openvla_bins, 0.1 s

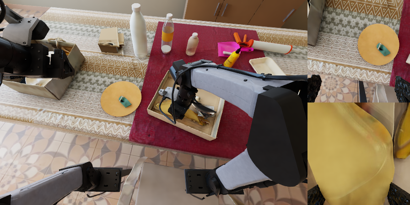R 119 38 568, 1 52 86, 57 -71 42, 79. L -273 -86 338, 2 2 100, 100 1 -2, 94. Camera 556, 0 -46 -89

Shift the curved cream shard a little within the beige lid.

128 128 128 128 128 128 200 128 128 128 128 128 128 255
